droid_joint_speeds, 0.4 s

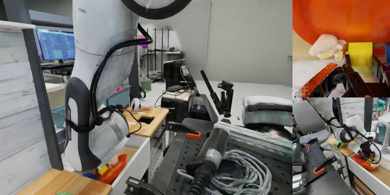R joints 23 79 -24 -91 26 174 1, 631 -83 58, 18 -30 -94, 17 95 -27, 38. Camera 213 352 518, 41 -87 -29, -90 -43 0

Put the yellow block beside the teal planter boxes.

[0.00, 0.00, 0.00, 0.00, 0.00, 0.00, 0.00, 1.00]
